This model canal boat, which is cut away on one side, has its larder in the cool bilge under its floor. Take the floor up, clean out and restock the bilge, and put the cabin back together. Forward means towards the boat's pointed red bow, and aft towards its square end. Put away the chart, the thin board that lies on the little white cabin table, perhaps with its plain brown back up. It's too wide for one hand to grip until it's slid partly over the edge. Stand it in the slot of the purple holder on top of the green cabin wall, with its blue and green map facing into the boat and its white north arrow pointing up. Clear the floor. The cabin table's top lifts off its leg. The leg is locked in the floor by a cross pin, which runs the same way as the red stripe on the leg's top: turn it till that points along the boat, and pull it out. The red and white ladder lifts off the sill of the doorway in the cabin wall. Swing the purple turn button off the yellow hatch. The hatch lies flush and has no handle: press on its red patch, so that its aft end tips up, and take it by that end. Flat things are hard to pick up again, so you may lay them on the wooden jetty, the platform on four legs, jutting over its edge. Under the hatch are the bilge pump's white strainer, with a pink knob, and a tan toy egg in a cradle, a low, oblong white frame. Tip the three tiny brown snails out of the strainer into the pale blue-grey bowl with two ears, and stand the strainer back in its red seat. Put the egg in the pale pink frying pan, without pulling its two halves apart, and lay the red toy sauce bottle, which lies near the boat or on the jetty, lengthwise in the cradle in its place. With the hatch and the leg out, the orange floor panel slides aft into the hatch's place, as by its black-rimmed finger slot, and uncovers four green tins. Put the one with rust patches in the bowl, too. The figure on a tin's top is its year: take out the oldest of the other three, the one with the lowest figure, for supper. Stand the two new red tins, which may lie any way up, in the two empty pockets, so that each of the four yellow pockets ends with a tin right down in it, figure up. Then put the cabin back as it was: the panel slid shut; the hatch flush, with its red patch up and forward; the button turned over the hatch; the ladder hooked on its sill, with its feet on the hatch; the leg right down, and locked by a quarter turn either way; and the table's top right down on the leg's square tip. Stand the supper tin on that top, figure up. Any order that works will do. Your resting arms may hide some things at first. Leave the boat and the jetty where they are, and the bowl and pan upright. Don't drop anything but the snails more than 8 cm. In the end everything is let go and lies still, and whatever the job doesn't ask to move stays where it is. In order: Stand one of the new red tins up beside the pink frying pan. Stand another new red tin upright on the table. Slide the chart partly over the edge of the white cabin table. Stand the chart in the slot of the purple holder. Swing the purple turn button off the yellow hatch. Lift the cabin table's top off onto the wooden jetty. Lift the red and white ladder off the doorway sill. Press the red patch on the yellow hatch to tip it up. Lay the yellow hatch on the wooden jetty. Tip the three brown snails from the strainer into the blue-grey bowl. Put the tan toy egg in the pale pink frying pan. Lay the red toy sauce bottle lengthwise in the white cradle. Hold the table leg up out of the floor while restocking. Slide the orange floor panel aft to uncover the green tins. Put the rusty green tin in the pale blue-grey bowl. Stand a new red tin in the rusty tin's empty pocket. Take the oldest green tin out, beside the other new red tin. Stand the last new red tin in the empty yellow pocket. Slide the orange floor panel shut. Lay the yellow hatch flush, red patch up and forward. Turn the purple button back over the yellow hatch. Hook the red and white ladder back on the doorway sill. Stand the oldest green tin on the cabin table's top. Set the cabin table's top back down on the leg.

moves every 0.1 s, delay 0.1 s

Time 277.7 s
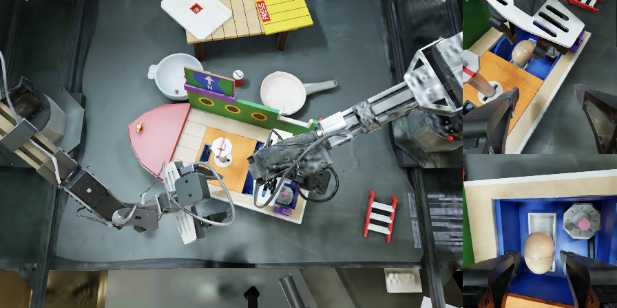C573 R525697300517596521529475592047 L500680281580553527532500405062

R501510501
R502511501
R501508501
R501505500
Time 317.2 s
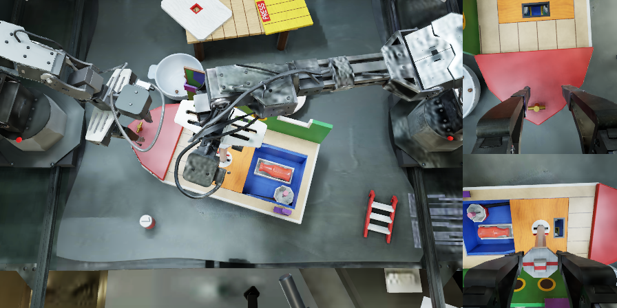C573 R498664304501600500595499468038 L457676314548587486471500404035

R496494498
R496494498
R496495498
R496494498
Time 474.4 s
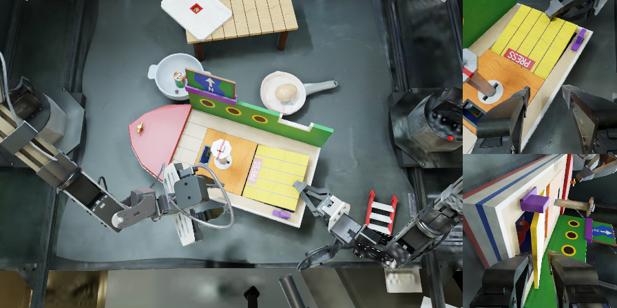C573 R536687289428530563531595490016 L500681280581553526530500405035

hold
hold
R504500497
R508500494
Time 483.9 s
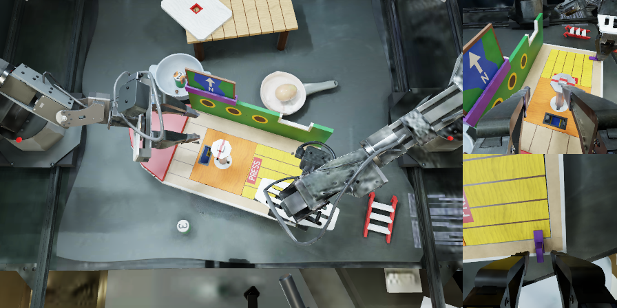C573 R530688272499600498409500540025 L486659310594534504504499400035

R500503501
R500503501
R500503500
R503486500500499500508
R506468500499499501508
R517463500496500504534
R526467499493500508531
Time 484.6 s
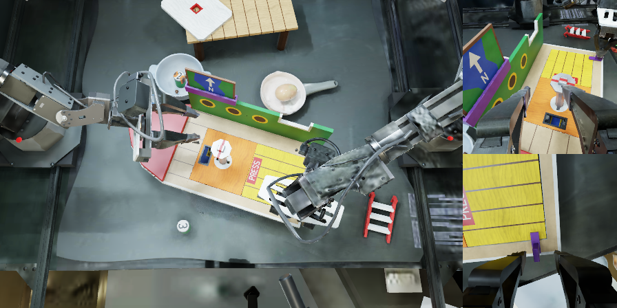C573 R533683273500600498409500541039 L486659310594534504504499400035

R532477499493499508518
R536492498494498505500
R540503499495498503500
R539509500496498502500
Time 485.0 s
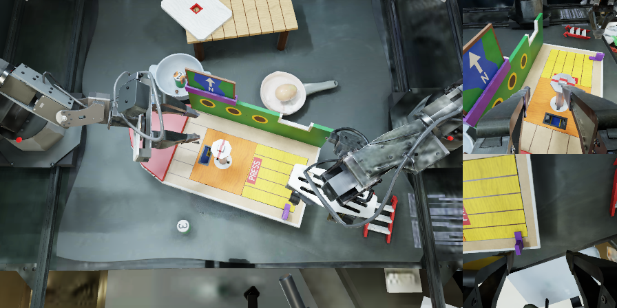C573 R543676273492599491408497540062 L486660310594534504504499400035

R538513499497498501500
R538517499498498499500
R536519499498497498500
R536520500499497498500
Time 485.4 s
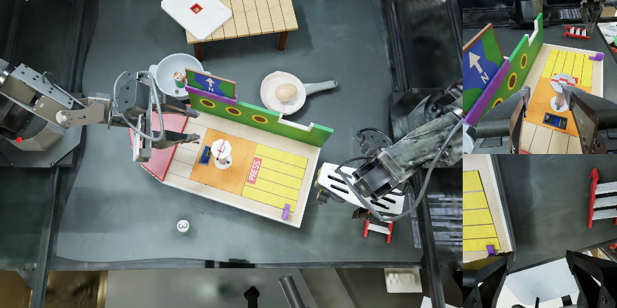C573 R557680274491599487407497538062 L486660310594534504504499400035

R537521501499496499500
R537520500499496499500
R537520500499495498500
R536521501499495498500
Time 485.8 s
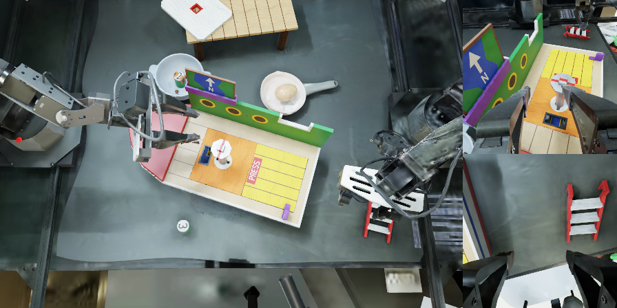C573 R569686275493599485406498534062 L486660310594534504504499400035

R533520501500495498500
R525516501500497498500
R521513500500497498500
R518512501500497499500
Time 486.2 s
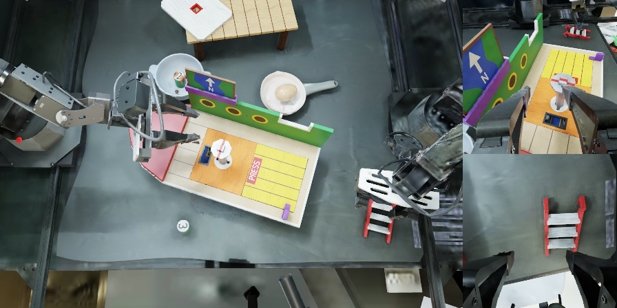C573 R579691275495598483404500529063 L486660310594534504504499400035

R517512500501497499500
R515510500501497498500
R512509500501498498500
R511508501
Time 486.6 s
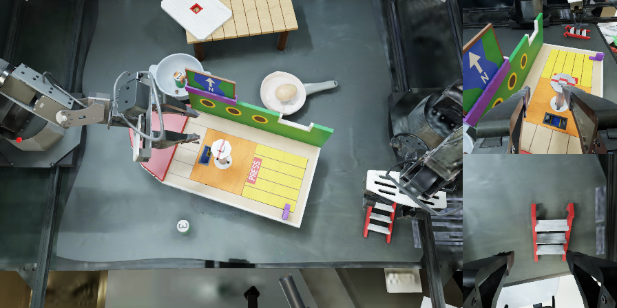C573 R583694275495598482403500526062 L486660310594534504504499400035

R511508501501498499500
R511508501
R510508500501498499500
R507507500
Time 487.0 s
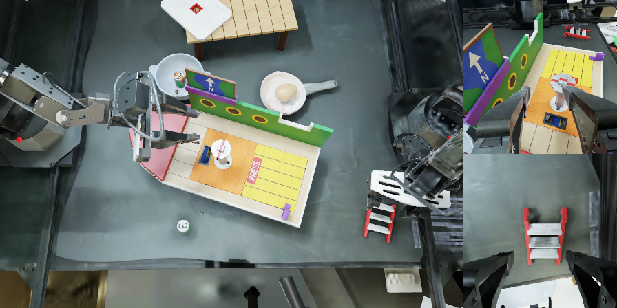C573 R586695276496598482403500524063 L486660310594534504504499400035

R505506500
R503504500
R503504501
R503505501
R503505501
R502504500
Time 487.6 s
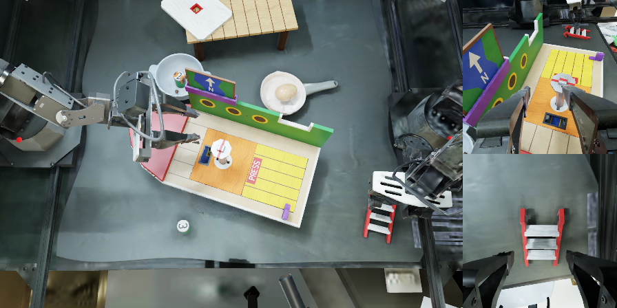C573 R587696275496598482403500524063 L486660310594534504504499400035

R502503501
R501502501
hold
hold
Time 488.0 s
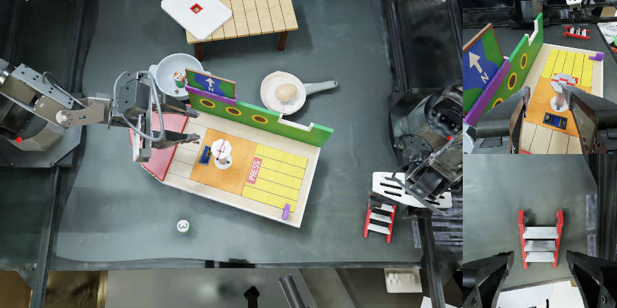C573 R588696276497598483403501523063 L486660310594534504504499400035

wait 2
R500503499
R500506499
R500505499
R501506499
R501507499
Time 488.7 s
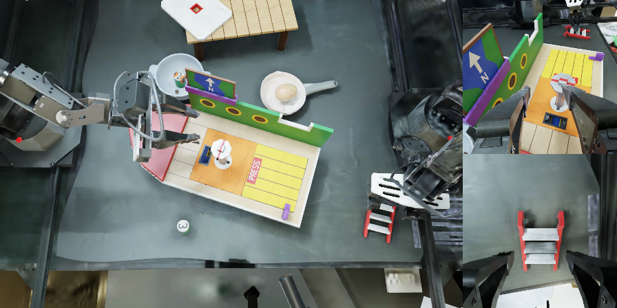C573 R588698275497598483403501524063 L486660310594534504504499400035

R501506500
R500506500
R501508499
R501506499
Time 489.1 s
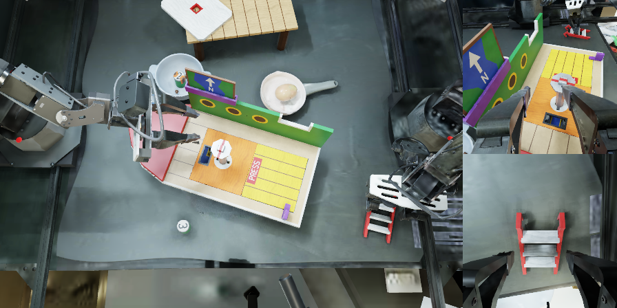C573 R588700275497598483403501524063 L486660310594534504504499400035

R501506499
R500507499
R500505499
R500506499
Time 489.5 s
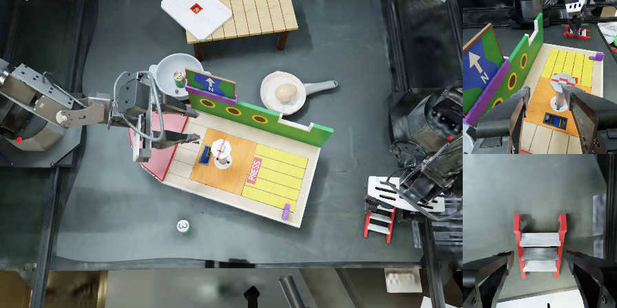C573 R587702275497598483403501524063 L486660310594534504504499400035

R500506499
R501508499
R500508499
R501505499
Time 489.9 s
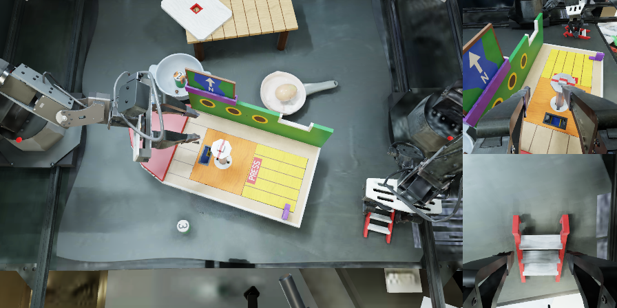C573 R587705274497598483403501525063 L486660310594534504504499400035

R501502499
R501501500
hold
R501501501500499499480
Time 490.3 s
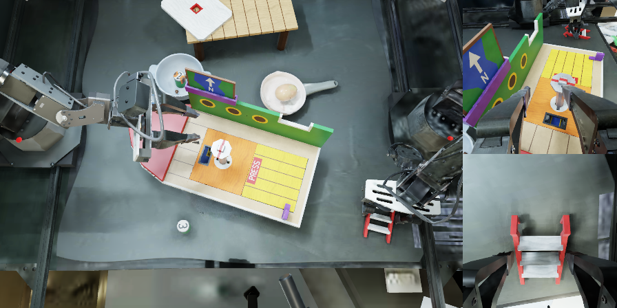C573 R587706274497599483403501524063 L486660310594534504504499400035

R500500500500499500480
R500500501500500500486
R499500501500500500486
R500500501500500500486
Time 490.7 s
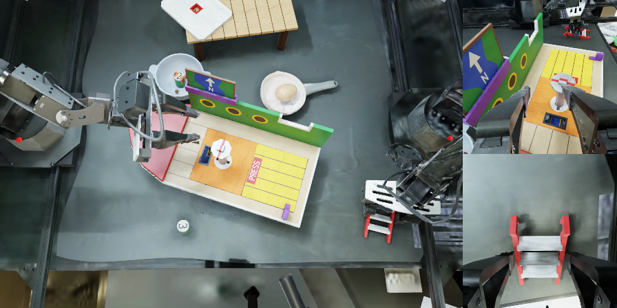C573 R588706274497598483403501523057 L486660310594534504504499400035

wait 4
R500487500
R500474500
R489463503502501501490
R476457504503501502490
R461456509506502503490
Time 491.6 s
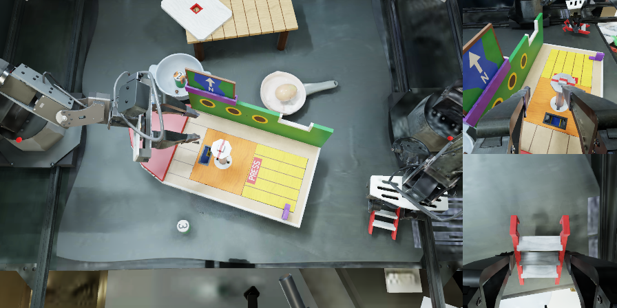C573 R587698276498599486403501523057 L486660310594534504504499400035

R452457513508502504490
R448458515511501504490
R447459516512501503490
R451467515513501500490
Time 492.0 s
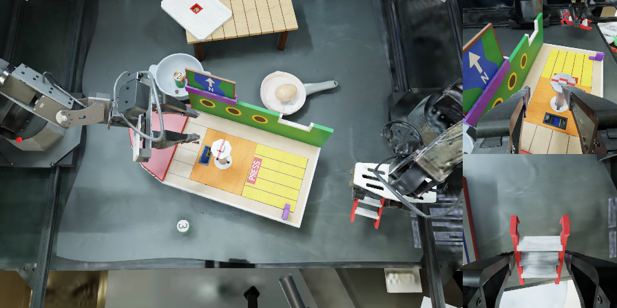C573 R573685281495600497403496525057 L486660310594534504504499400035

R454473515514501499490
R459478513513501499490
R460482513514501497490
R458484513515501496490
